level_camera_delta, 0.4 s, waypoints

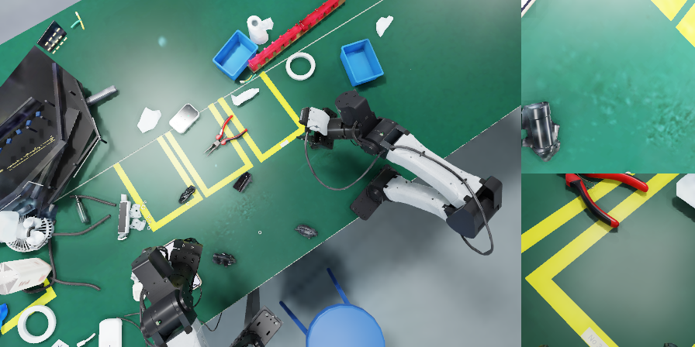R 131 845 252, -75 64 16, 16 -7 99, 44. L -176 802 -98, -5 95 31, 24 -29 92, 84. Camera 1025, 1 99 15, 100 -1 0

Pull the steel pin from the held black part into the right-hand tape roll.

R455567459500462511478 L539544565495462475492
